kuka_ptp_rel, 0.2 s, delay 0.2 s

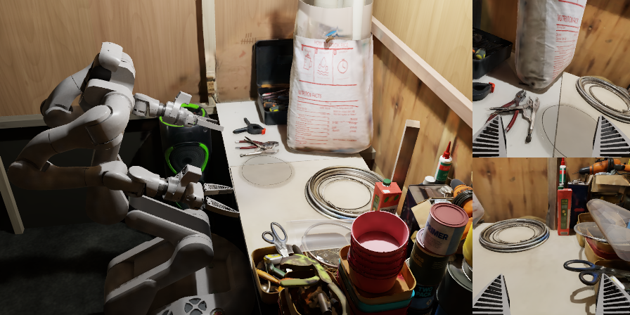R joints -144 4 9 -166 4 -24 8, 211 -256 179, 93 2 -38, 2 -100 1, 119. L joints 140 -17 -10 -167 -17 31 -11, 216 257 178, 93 -1 -37, 12 -94 31, 119. Base. Camera 44 -1525 1237, 11 82 -56, 99 -14 0

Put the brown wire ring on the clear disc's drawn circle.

SET_base({forward 9.8, left -1.5, turn_left -0.04})
